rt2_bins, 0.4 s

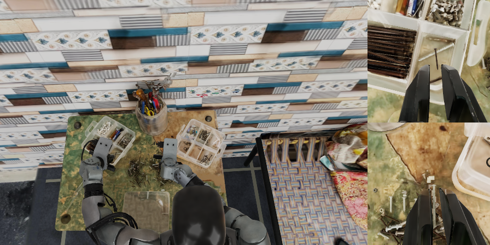R 353 91 34, 62 5 -78, -9 -99 -14, 8. L 349 313 42, 54 -22 -81, -37 -93 1, 12. Camera -38 52 1095, 45 -2 -89, -3 -100 1

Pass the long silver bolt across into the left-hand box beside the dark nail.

0 128 128 124 129 128 130 230 128 128 128 128 128 128 218
